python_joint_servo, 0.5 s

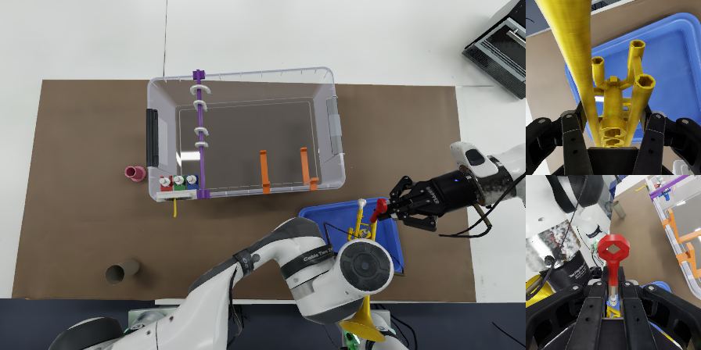R joints 7 0 -20 -110 53 72 -87, 449 -267 339, -35 84 -43, 84 7 -54, 12. L joints -32 30 -42 -84 1 122 128, 311 -268 203, -19 -35 -92, 17 91 -38, 57. Camera 460 4 891, 13 -1 -99, 1 -100 1
right.servo_j([0.124, -0.002, -0.344, -1.920, 0.929, 1.250, -1.523])
right.gripper.move(0.012)
left.servo_j([-0.552, 0.532, -0.731, -1.465, 0.017, 2.130, 2.240])
left.gripper.move(0.057)

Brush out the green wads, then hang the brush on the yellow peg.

right.gripper.move(0.000)
left.servo_j([-0.618, 0.597, -0.689, -1.385, 0.133, 2.039, 2.319])
left.gripper.move(0.016)
